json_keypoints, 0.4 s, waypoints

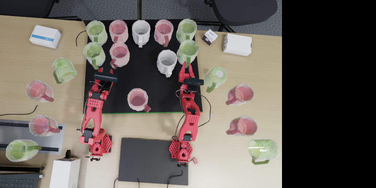R 379 -207 101, 100 -2 3, 2 100 0, 11. L 291 162 182, 84 -9 -53, -12 -99 -1, 35. Camera 2 0 919, 25 1 -97, 6 -100 0
{"right": {"points": [258.8, -203.9, 97.5, 378.4, -222.1, 100.7, 379.1, -191.2, 100.7]}, "left": {"points": [189.1, 173.4, 244.8, 287.3, 134.9, 181.3, 293.7, 189.5, 181.9]}}

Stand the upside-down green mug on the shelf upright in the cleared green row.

{"right": {"points": [263.2, -208.0, 79.1, 382.9, -220.7, 82.4, 383.4, -200.8, 82.5]}, "left": {"points": [189.2, 175.3, 246.1, 287.3, 136.4, 182.6, 293.8, 191.7, 183.2]}}
